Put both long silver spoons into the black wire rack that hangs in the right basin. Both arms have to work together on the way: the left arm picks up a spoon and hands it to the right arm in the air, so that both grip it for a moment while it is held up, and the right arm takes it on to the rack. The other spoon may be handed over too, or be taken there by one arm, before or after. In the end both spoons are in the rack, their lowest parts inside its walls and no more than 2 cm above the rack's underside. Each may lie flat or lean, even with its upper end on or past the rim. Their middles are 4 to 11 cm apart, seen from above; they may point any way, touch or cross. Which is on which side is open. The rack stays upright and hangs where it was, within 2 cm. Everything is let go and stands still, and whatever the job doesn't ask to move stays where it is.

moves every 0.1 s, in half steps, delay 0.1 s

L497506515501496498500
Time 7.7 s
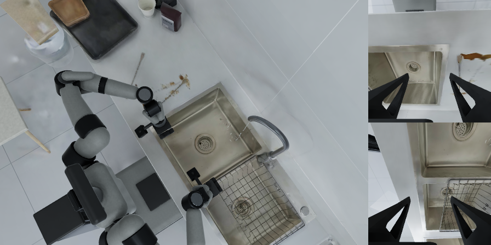C575 R527831263501600501584498555089e512744188 L479828337503600500446502584089e397755358

R502498504 L493514529505494496500
R502498504 L485532564509486494474
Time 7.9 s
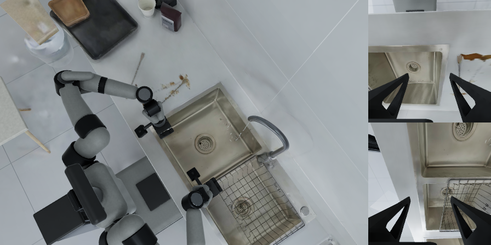C575 R527831263501600501584498555089e512744188 L479829339504600501444502583089e396754358

L479544591511480490474
L473548604511476490461
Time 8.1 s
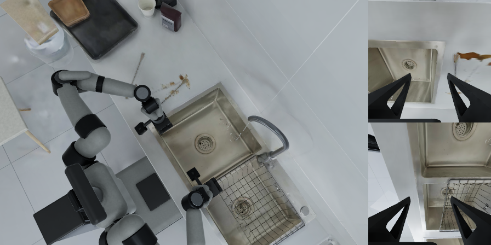C575 R527831263501600501584498555089e512744188 L478832347509600505439502579062e394752357

L469548604513476492478
L474538584510482492484
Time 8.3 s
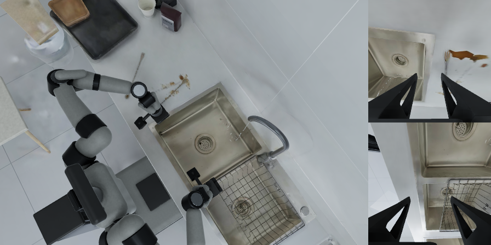C575 R527831263501600501584498555089e512744188 L475837357512599510432501574038e392749356

L479532570509486494500
L488520547505490496500
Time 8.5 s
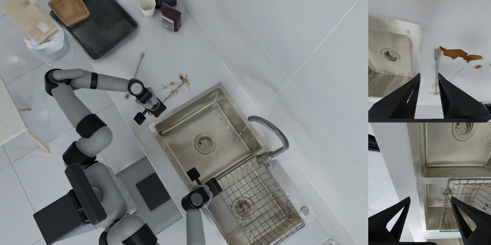C575 R527831263501600501584498555089e512744188 L473840364513598513428500570036e391748356

L491514532504494498500
L496506514
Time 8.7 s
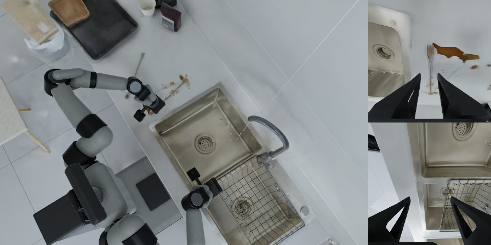C575 R527831263501600501584498555089e512744188 L473841367514598514427500568036e390748356

L497502508
L500500504
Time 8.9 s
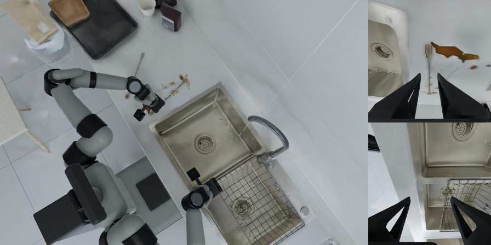C575 R527831263501600501584498555089e512744188 L472841368514598515426500568036e390748356

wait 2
L502512504
L505522503
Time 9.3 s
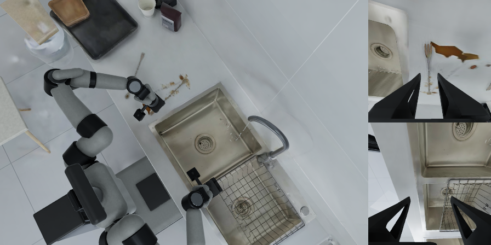C575 R527831263501600501584498555089e512744188 L472842369514598516426499568036e391749356

L504532500
L506532499
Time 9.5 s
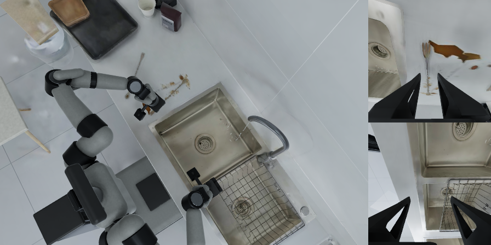C575 R527831263501600501584498555089e512744188 L473844369514598516426500567036e391751356

L503528502
L503524499
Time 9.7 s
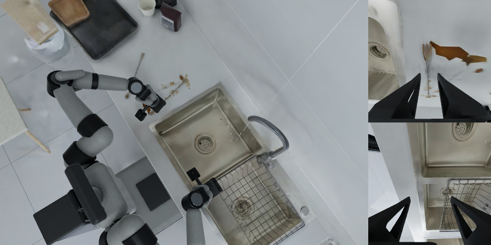C575 R527831263501600501584498555089e512744188 L473847370514598516426500567036e391754356

L502516497
L501512498
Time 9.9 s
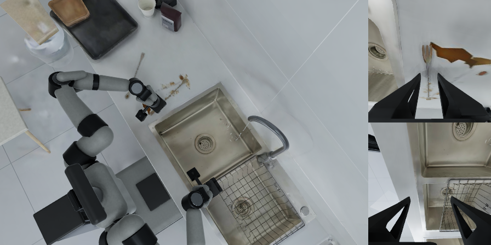C575 R527831263501600501584498555089e512744188 L474849369515598515426500567036e391756357

L500506500
hold
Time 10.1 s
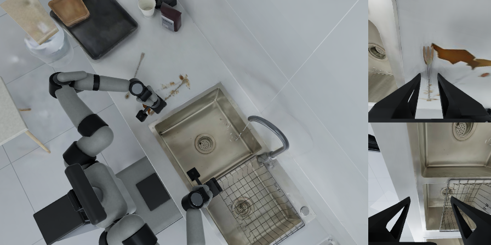C575 R527831263501600501584498555089e512744188 L474849369515598515426501567036e391756357

hold
hold
